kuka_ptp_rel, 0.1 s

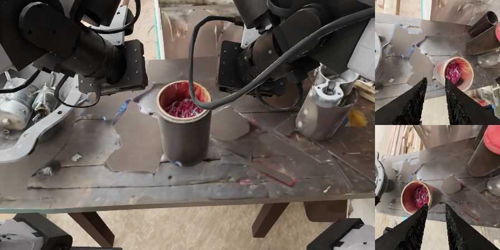R joints 35 68 66 -53 8 34, 263 -72 225, 54 22 -81, 4 -97 -23, 35. L joints -29 65 64 -54 -5 -31, 266 99 224, 54 -21 -82, -2 -97 23, 35. Camera -85 -8 548, 62 3 -79, 3 -100 -1

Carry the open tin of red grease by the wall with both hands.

R: PTP_REL {A1 0.74, A2 0.47, A3 -0.48, A4 0.86, A5 0.34, A6 0.69}
R: GRIP(34.3)
L: PTP_REL {A1 -0.81, A2 0.20, A3 -0.66, A4 0.93, A5 -0.48, A6 -0.72}
L: GRIP(34.2)
